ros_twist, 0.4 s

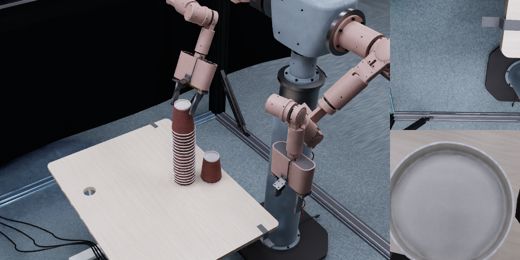R 503 -64 353, 45 13 -88, 27 -96 0, 82. L 424 432 255, 0 2 -100, 4 -100 -2, 82. Camera 1288 1254 1414, -43 -67 -61, -84 54 0

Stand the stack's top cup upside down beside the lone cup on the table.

right_twist: {linear: {x: -0.005, y: -0.001, z: -0.013}, angular: {x: -0.02, y: 0.02, z: 0.01}}
right_gripper: {position: 0.079}
left_twist: {linear: {x: 0.000, y: 0.000, z: 0.000}, angular: {x: 0.00, y: 0.00, z: 0.00}}
left_gripper: {position: 0.082}
